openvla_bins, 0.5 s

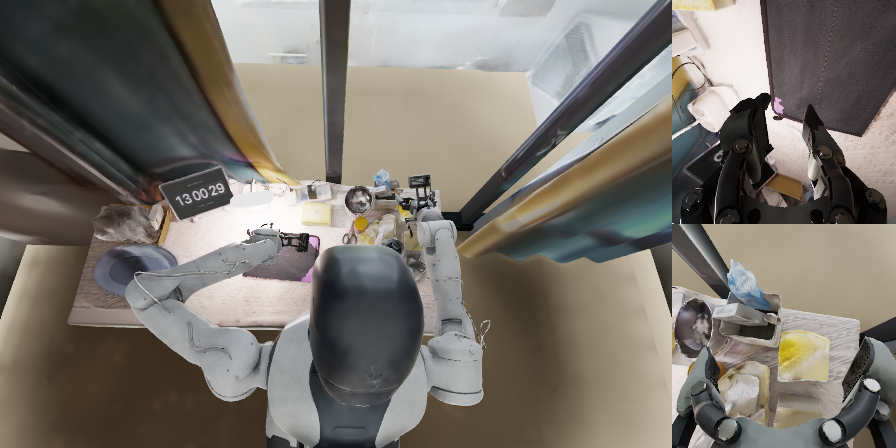R 278 -110 1196, -11 -57 81, 99 -11 5, 121. L -215 69 1231, 0 1 100, -10 100 -1, 27. Camera 1320, 2 -34 -94

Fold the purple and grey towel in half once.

128 128 128 128 128 128 255 127 132 117 127 128 128 59
